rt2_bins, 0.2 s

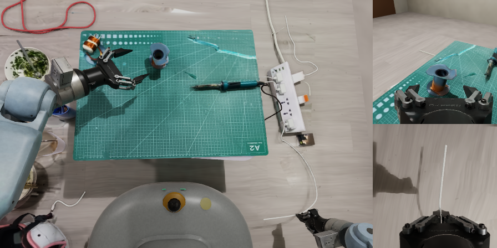R 43 -497 122, -2 5 -100, 98 21 -1, 3. L 559 98 375, 51 -72 -47, -82 -58 0, 86. Camera 293 7 989, 13 -7 -99, -1 -100 7

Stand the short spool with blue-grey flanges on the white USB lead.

0 144 139 164 128 127 122 255 128 128 128 128 128 128 46
